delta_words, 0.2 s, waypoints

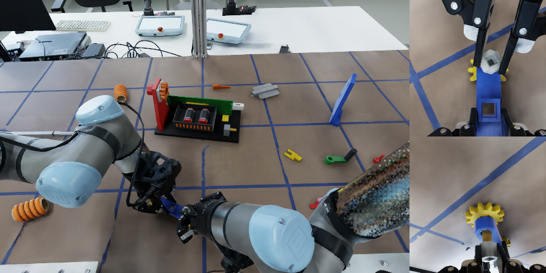R -54 547 231, -50 75 44, -69 -3 -72, 20. L -110 579 262, 29 94 -16, -47 -1 -88, 28. Camera 612, -2 76 65, 100 2 0

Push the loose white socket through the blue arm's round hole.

R right 1 down 8 near 1 tipaway 0 close 20 L up 1 cw 1 open 14
